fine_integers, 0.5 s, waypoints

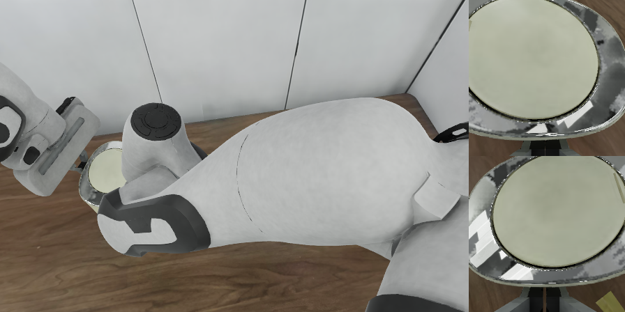R 480 143 132, 17 29 -94, 86 -51 -1, 2. L 553 269 132, -16 -30 -94, -87 50 -1, 0. Camera 134 3 752, 53 -9 -84, -18 -98 0
47972,14323,13208,-25530,-14481,-4353,236,55312,26938,13240,14206,-24578,2580,29

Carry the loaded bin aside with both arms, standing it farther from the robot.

47615,13699,13109,-25379,-14603,-4487,0,55711,27682,13454,14132,-24583,2475,0
